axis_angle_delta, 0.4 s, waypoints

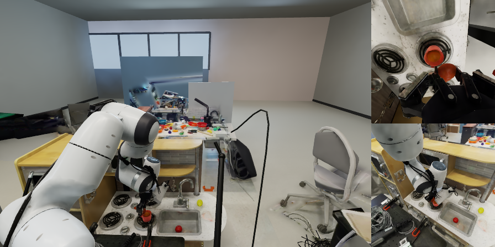R 532 -21 100, 2 24 -97, -99 14 1, 44. Camera -281 -329 884, 95 7 -30, 8 -100 0

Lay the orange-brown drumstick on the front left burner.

position: 1.1 16.1 -1.5; rotation: 0.74 -0.19 -0.64 10.2; gripper: 0.4
